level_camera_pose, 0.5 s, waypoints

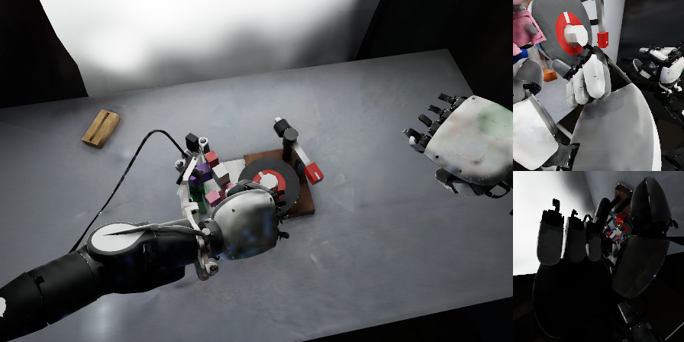R 271 452 234, -31 95 6, 66 27 -70, 34, tips 43 104 69, 46 44 74, 27 74 5, 40 74 -9, 51 73 -27. L -28 548 179, 4 100 4, 99 -4 16, 14, tips 36 -93 68, 35 -52 68, 12 -75 5, 24 -77 -10, 38 -77 -26. Camera 640, 0 90 43, 100 0 0
R568613309469595506566527430034t500500500i500500500m500500500r500500500l500500500 L493637295504600504599496516014t500500500i500500500m500500500r500500500l500500500

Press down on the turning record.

R568613309469595506566527430039i500502499 L492643293501600501598498518019t500502499i500499500
